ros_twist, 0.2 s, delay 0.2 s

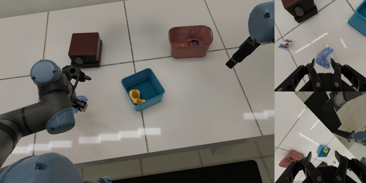R 430 -251 301, -9 42 -90, -72 60 35, 87. L 403 305 81, 17 7 -98, -38 -92 -13, 64. Camera -1 3 866, 51 6 -86, 1 -100 -6

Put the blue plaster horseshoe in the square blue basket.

right_twist: {linear: {x: 0.000, y: 0.000, z: 0.000}, angular: {x: 0.00, y: 0.00, z: 0.00}}
right_gripper: {position: 0.088}
left_twist: {linear: {x: 0.095, y: -0.102, z: 0.026}, angular: {x: -0.02, y: 0.03, z: 0.12}}
left_gripper: {position: 0.024}
